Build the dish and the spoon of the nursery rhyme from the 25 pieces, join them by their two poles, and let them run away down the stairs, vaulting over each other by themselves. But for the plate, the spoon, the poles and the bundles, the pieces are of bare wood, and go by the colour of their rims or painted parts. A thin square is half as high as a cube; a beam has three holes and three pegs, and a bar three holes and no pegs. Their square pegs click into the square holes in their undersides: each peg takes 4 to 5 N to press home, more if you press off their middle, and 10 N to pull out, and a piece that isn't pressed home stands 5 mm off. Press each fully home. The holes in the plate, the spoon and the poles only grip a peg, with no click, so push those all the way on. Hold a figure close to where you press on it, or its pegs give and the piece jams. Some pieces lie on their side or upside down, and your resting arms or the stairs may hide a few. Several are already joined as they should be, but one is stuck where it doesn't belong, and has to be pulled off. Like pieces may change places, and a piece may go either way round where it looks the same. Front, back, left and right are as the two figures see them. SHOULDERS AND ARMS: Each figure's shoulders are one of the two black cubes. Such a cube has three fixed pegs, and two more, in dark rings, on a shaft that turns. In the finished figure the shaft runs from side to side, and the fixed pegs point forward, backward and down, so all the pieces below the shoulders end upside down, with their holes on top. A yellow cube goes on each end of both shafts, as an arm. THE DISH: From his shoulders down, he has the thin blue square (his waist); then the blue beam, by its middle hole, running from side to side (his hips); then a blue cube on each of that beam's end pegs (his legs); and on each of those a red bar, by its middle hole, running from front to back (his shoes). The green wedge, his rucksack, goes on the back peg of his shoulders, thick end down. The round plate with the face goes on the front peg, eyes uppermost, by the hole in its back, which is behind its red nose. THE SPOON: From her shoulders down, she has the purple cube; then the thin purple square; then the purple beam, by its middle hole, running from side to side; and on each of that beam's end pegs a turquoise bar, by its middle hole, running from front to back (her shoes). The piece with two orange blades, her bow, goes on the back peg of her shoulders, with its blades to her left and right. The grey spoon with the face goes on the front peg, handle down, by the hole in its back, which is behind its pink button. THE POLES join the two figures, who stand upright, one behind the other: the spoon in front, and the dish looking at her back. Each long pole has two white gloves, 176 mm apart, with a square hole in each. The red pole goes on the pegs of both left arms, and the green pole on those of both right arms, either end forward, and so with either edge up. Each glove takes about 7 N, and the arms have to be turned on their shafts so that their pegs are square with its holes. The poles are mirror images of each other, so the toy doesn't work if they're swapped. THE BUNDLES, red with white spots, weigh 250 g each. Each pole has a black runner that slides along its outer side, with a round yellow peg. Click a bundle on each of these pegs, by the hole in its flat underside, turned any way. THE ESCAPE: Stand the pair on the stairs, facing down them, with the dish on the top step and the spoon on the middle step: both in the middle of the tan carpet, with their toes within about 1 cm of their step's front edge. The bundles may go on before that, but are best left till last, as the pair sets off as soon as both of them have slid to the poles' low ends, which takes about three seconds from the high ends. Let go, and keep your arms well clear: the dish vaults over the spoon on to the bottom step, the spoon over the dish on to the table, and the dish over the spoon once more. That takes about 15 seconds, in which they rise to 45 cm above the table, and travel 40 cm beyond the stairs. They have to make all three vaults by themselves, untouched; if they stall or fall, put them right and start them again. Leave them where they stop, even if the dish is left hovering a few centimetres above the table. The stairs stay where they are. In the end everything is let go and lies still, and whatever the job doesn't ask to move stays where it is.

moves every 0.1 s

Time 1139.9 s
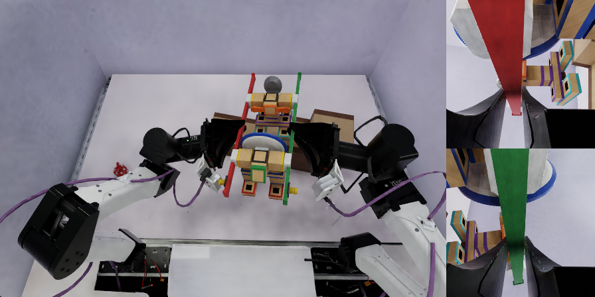C559 R534624337403499525501400502018 L511630343598479503521597493018

R491519492491493498490 L513491470506514500490
R493516494493495498490 L510493477505511500490
R493516494493495498490 L510493477505511500490
R494513495494496499490 L508494481504508500490
R495511496495497499490 L506495486503506500490
R496509497496497499490 L504496489502505500490
R497507497497498499490 L503497491502504500490
R497506498497498499490 L502498494501502500490
R498504498498499499490 L501499496501501500490
R499503499499500500490 L499499498500500500490
R500501500 L498500501500499500490
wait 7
R499501500500500500516
R500501500500500500516
R500501500500500500515
R503502505499504500500 L497497501
